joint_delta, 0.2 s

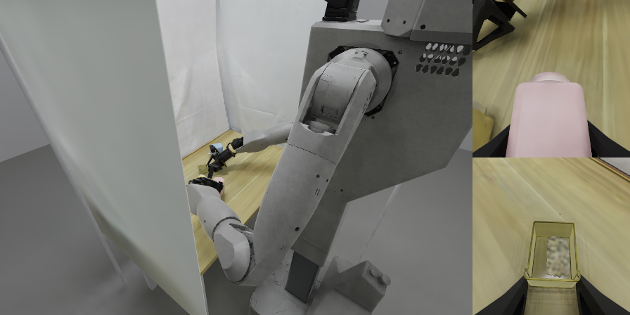R joints -27 -25 53 64 -25 -8 23, 647 -14 29, 48 69 -54, 82 -58 0, 43. L joints 3 38 -31 -91 7 7 50, 473 116 75, 18 -80 -58, -98 -22 -1, 54. Torso joints -205. Base. Head 0 64. Camera -123 733 826, 50 -65 -57, -79 -61 0

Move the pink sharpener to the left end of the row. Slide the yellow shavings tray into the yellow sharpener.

R500495498513499491499491 L498502502498506503503489
